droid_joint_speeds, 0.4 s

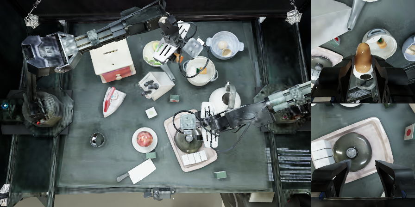R joints 17 -4 36 -10 38 24, -85 -117 82, 0 35 -94, 100 -1 0, 47. L joints 22 28 -28 -14 77 60, 160 -48 174, -14 -30 -95, 80 -60 7, 25. Camera -196 25 925, 24 1 -97, -1 -100 -1

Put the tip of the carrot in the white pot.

[0.00, 0.00, 0.00, 0.00, 0.00, 0.00, 0.26, -0.10, 0.36, -0.47, -0.03, -0.04, -0.58, 0.71]
